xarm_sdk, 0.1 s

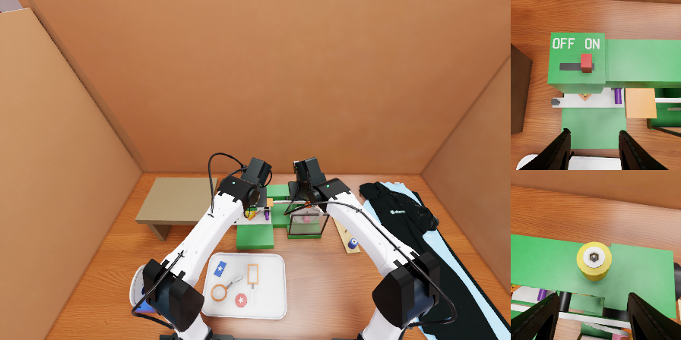R 452 -73 263, 67 12 -73, 18 -98 0, 51. L 395 98 281, 57 1 -82, 2 -100 1, 36. Camera -41 52 863, 70 5 -71, 3 -100 -3
right.set_servo_cartesian([452.4, -72.7, 263.1, 179.7, -42.9, 10.5])
right.set_gripper_position(475)
left.set_servo_cartesian([394.9, 97.6, 280.9, 179.4, -34.6, 1.7])
left.set_gripper_position(340)

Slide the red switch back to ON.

right.set_servo_cartesian([452.4, -72.7, 263.2, 179.7, -42.9, 10.5])
right.set_gripper_position(482)
left.set_servo_cartesian([395.6, 99.8, 279.6, 179.8, -34.7, 1.9])
left.set_gripper_position(338)
